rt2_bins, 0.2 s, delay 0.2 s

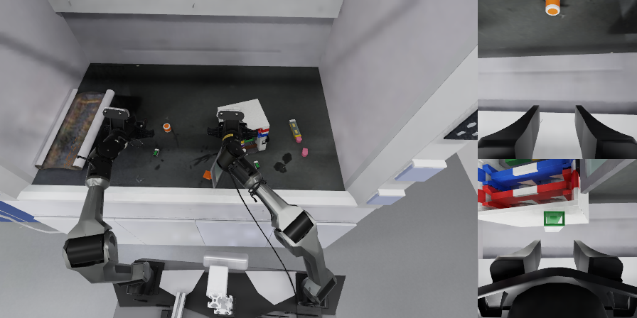R 482 8 225, 90 3 -44, -3 100 1, 41. L 469 337 225, 91 -10 -41, 10 99 0, 37. Camera -86 -37 940, 51 2 -86, 6 -100 1

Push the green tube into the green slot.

0 128 130 127 128 128 127 132 128 128 128 128 128 128 143
